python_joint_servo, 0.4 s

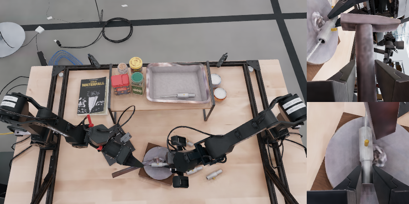R joints 20 105 61 -8 13 16, -116 -25 71, 2 62 -78, 100 -2 1, 12. L joints -10 95 23 58 18 -77, -127 77 132, -47 -85 -23, -25 -13 96, 22. Camera -296 31 1046, 42 -1 -91, -3 -100 0
right.servo_j([0.357, 1.840, 1.058, -0.142, 0.234, 0.286])
right.gripper.move(0.012)
left.servo_j([-0.182, 1.656, 0.398, 1.005, 0.313, -1.345])
left.gripper.move(0.022)

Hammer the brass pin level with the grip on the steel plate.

right.servo_j([0.347, 1.888, 1.083, -0.115, 0.230, 0.269])
right.gripper.move(0.000)
left.servo_j([-0.159, 1.729, 0.342, 1.224, 0.403, -1.533])
left.gripper.move(0.000)
